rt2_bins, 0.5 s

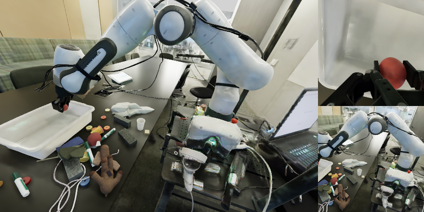R 791 193 153, 37 7 -93, -31 95 -5, 39. Camera 193 562 563, 17 -84 -52, -95 -28 15

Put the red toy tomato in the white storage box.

0 142 127 76 128 128 126 255
